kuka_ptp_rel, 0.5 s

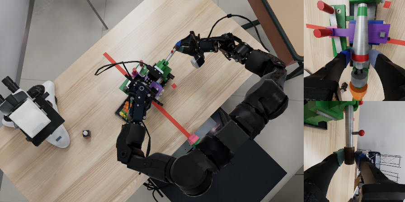R joints 15 46 -27 62 -42 2 45, 372 -199 152, 69 58 -43, 49 7 87, 20. L joints -59 -23 70 78 -43 -29 62, 339 18 160, 19 -28 -94, -98 -11 -16, 34. Camera 67 239 1402, 17 -16 -97, -69 -72 0

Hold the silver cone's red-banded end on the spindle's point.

R: PTP_REL {A1 -0.34, A2 -0.24, A3 0.00, A4 -0.02, A5 0.04, A6 -0.65, A7 -0.34}
R: GRIP(7.8)
L: GRIP(21.6)
